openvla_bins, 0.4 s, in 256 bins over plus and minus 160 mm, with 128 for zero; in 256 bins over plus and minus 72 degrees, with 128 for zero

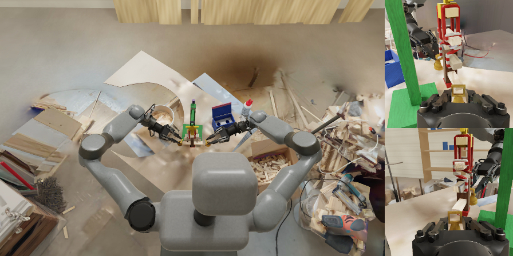R 88 77 1324, -89 43 12, -34 -83 45, 27. L -70 72 1328, 83 50 22, -39 82 -41, 27. Camera 1295, -1 -47 -88

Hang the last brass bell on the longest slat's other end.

128 128 128 128 128 128 0 131 133 128 127 129 123 0
